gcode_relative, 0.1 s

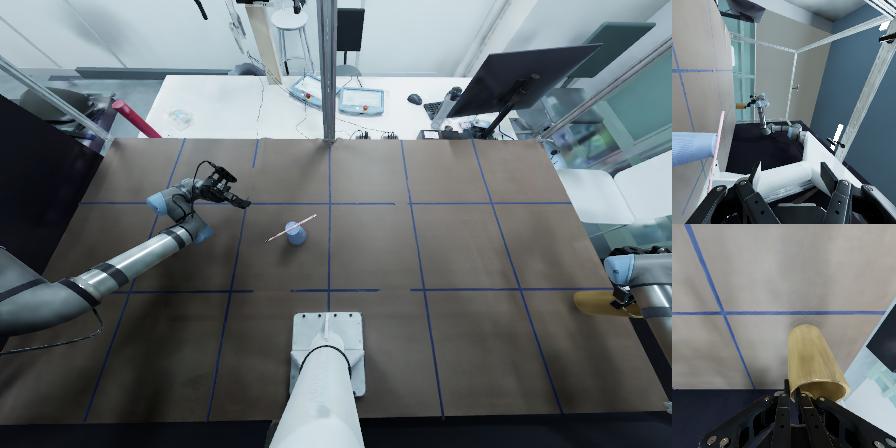R 143 -964 158, -57 1 -82, -2 -100 1, 9. L 508 293 244, -34 -87 35, 12 33 94, 87. Camera 191 -23 818, 35 -2 -94, -2 -100 1

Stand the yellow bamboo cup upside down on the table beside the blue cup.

T1 G91 G1 X0.2 Y0.0 Z3.4 A0.0 B0.0 C0.0 S0.0
T2 G91 G1 X0.0 Y0.0 Z0.0 A0.0 B0.0 C0.0 S87.3
